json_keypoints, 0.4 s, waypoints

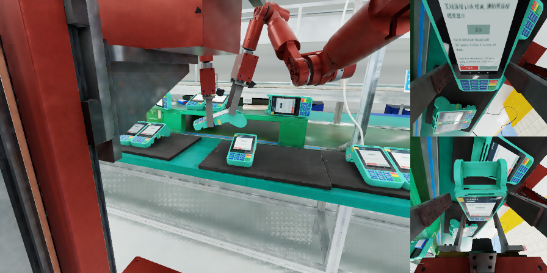R 382 -55 158, -10 24 -97, -93 -37 0, 93. L 354 8 117, 2 -6 -100, -93 -37 0, 73. Camera -317 -246 284, 88 36 -30, 38 -93 0
{"right": {"points": [393.6, -83.6, 274.0, 434.6, -33.6, 158.1, 329.5, -76.1, 158.1]}, "left": {"points": [351.1, 15.5, 236.5, 311.0, -9.0, 116.8, 397.0, 25.5, 116.7]}}

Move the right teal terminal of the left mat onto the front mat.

{"right": {"points": [392.7, -79.5, 253.5, 413.9, -36.2, 137.5, 344.8, -64.8, 138.3]}, "left": {"points": [352.4, 14.6, 238.9, 321.4, -7.0, 119.0, 391.0, 20.9, 119.4]}}
